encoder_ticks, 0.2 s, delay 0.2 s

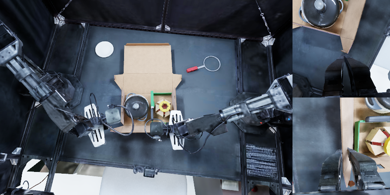R joints 23 10 17 -10 49 22, -140 -64 78, 4 26 -96, 99 11 7, 10. L joints -40 -11 30 20 64 -75, -155 191 144, 14 -30 -94, -91 -42 0, 0. Camera -243 30 897, 29 2 -96, 10 -99 1
2310,2156,2241,1929,2609,2293,10,1589,1927,2393,2279,2771,1199,0

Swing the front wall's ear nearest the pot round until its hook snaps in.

2202,2130,2271,2101,2576,2104,0,1585,1933,2398,2286,2751,1181,0
